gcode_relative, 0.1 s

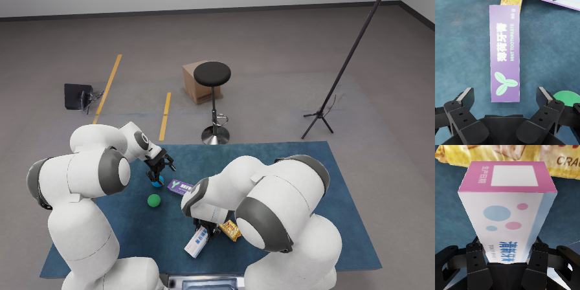R 207 21 49, -36 31 -88, -63 -78 -1, 51. L 479 196 103, -30 -46 -84, -84 54 1, 85. Camera -90 -65 1069, 62 1 -79, -2 -100 -3

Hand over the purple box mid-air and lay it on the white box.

T1 G91 G1 X4.2 Y-4.4 Z7.1 A0.2 B0.1 C-0.9 S11.6
T2 G91 G1 X-1.5 Y-2.2 Z-4.2 A-0.2 B0.3 C0.2 S85.0
